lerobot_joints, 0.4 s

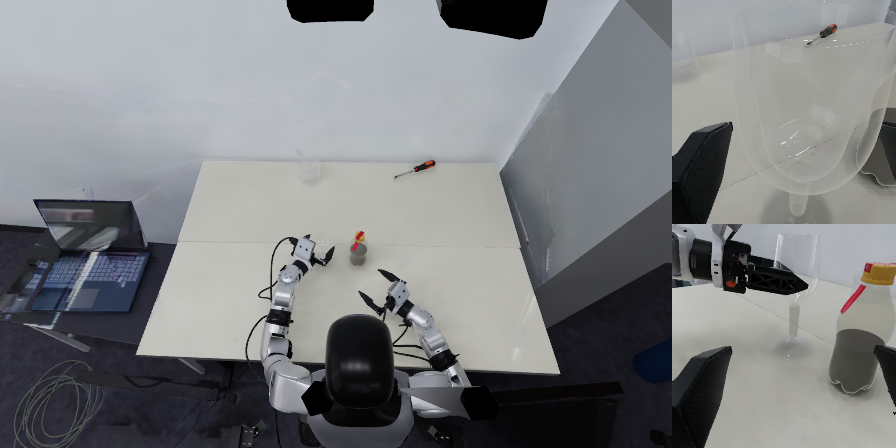R joints -9 -31 15 -17 31 7 24, 311 -42 119, 65 76 1, 76 -64 4, 81. L joints -39 27 -5 9 -22 29 -20, 439 109 120, 85 -49 -18, -50 -87 0, 80. Camera -129 32 1043, 57 3 -82, 3 -100 -2
{"right_j1.pos": -9.4, "right_j2.pos": -31.2, "right_j3.pos": 15.5, "right_j4.pos": -16.5, "right_j5.pos": 30.5, "right_j6.pos": 7.1, "right_j7.pos": 24.0, "right_grip.pos": 99, "left_j1.pos": -38.7, "left_j2.pos": 27.2, "left_j3.pos": -4.8, "left_j4.pos": 9.0, "left_j5.pos": -21.9, "left_j6.pos": 28.6, "left_j7.pos": -20.4, "left_grip.pos": 98}

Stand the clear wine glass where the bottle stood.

{"right_j1.pos": -9.4, "right_j2.pos": -31.2, "right_j3.pos": 15.5, "right_j4.pos": -16.5, "right_j5.pos": 30.5, "right_j6.pos": 7.1, "right_j7.pos": 24.0, "right_grip.pos": 100, "left_j1.pos": -29.6, "left_j2.pos": 32.3, "left_j3.pos": 0.5, "left_j4.pos": -7.7, "left_j5.pos": -27.3, "left_j6.pos": 37.2, "left_j7.pos": -19.9, "left_grip.pos": 100}
